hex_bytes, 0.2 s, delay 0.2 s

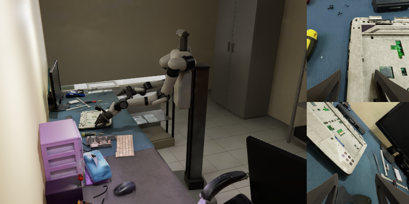R -265 701 2018, -89 31 -33, -45 -67 58, 51. L -400 798 1728, -79 59 -14, -18 -1 98, 46. Base. Camera 836, 0 34 94, 100 0 0

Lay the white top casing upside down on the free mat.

80080080080080080070D80381F7FE7E47FA7FCFB6800800800
